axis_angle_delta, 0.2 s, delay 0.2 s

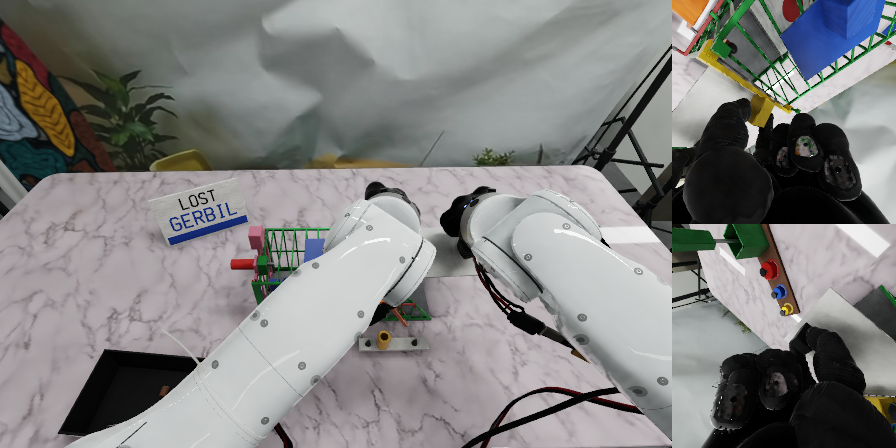R 549 -229 163, 7 -9 -99, -100 5 -7, 17, tips 3 -134 194, -3 -167 192, 4 -124 128, 12 -119 122, 28 -129 114. L 544 -110 164, 2 -24 -97, 100 5 1, 20, tips -23 140 184, -25 170 182, -11 135 117, 3 131 110, 8 131 91. Camera 160 -9 615, 69 1 -73, 2 -100 1

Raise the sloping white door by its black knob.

right gripper: 0.0; thumb: 0.0 0.0 0.0
left position: 0.0 -0.1 -0.1; rotation: 0.65 0.49 -0.57 0.9; gripper: 3.6; thumb: -0.6 -0.5 0.2; index: -0.4 0.5 0.3
